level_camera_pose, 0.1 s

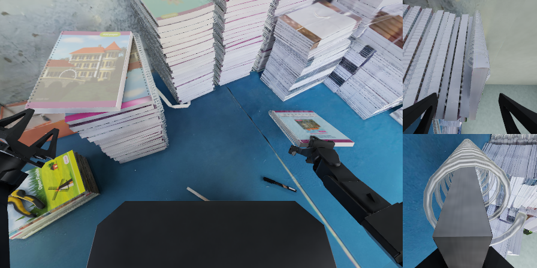R 446 633 334, 20 45 87, 0 -89 46, 17. L -382 363 234, 28 2 96, 1 -100 2, 79. Base. Camera 784, 0 87 49, 100 0 0
R612658334520545587500411546017 L405591308528502596501400502079 B500500500

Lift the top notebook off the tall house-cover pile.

R612658334520544588499411545000 L404591309529503596502400502080
